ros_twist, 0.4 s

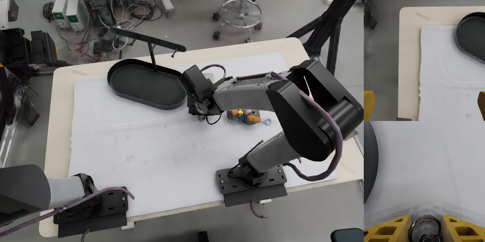R 262 -138 13, 47 -8 -88, -18 -98 0, 26. L 274 273 309, 47 1 -88, 0 -100 -1, 94. Camera -124 -2 696, 44 -8 -89, -17 -99 0

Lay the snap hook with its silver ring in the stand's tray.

right_twist: {linear: {x: -0.015, y: 0.011, z: 0.069}, angular: {x: -0.02, y: 0.02, z: -0.01}}
right_gripper: {position: 0.014}
left_twist: {linear: {x: 0.000, y: 0.000, z: 0.000}, angular: {x: 0.00, y: 0.00, z: 0.00}}
left_gripper: {position: 0.094}
